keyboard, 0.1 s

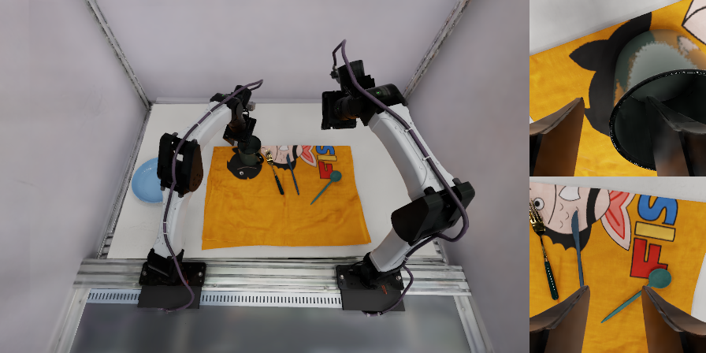R 198 586 512, -12 77 62, 99 6 11, 41. L -99 778 586, 9 95 31, 96 1 -29, 51. Camera 850, 0 87 49, 100 0 0

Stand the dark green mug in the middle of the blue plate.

R> x1 L> x40
